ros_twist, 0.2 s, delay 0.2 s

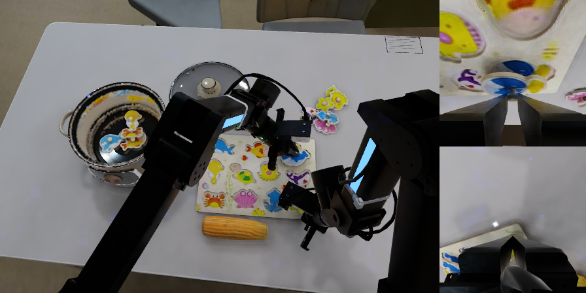R 239 -175 23, 29 10 -95, -81 55 -19, 0. L 395 -147 37, -17 -66 -73, 97 -23 -2, 11. Camera -1 0 850, 46 5 -89, -1 -100 -6

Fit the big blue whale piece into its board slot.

right_twist: {linear: {x: 0.000, y: 0.000, z: 0.000}, angular: {x: 0.01, y: 0.02, z: -0.03}}
right_gripper: {position: 0.000}
left_twist: {linear: {x: 0.023, y: -0.009, z: -0.022}, angular: {x: -0.05, y: -0.08, z: -0.04}}
left_gripper: {position: 0.000}
